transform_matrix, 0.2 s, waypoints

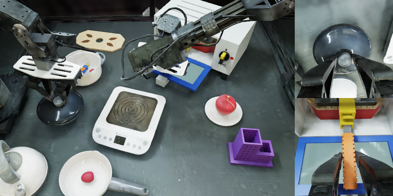R 134 -63 55, 68 -45 -57, -55 -83 0, 21. L -32 242 75, -1 0 -100, -25 -97 0, 26. Camera -425 2 559, 63 2 -77, 1 -100 -2
right matrix: 0.480 -0.552 0.682 0.134 -0.316 -0.834 -0.452 -0.063 0.819 0.002 -0.574 0.055; gripper: 0.021
left matrix: 0.968 -0.252 -0.008 -0.032 -0.252 -0.968 -0.001 0.242 -0.007 0.003 -1.000 0.075; gripper: 0.026

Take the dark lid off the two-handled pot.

right matrix: 0.479 -0.552 0.682 0.134 -0.316 -0.834 -0.453 -0.063 0.819 0.002 -0.574 0.055; gripper: 0.000
left matrix: 0.963 -0.270 -0.008 -0.037 -0.270 -0.963 -0.008 0.243 -0.005 0.009 -1.000 0.068; gripper: 0.012
